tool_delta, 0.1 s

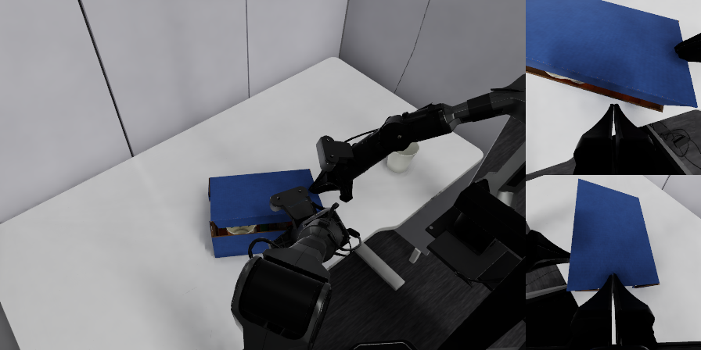R 120 744 588, -65 76 -4, -6 1 100, 0. L 69 784 487, -18 86 47, 93 -1 38, 0. Camera 879, 0 76 64, 100 0 0

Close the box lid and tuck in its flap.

R495498507500501499500 L500500500
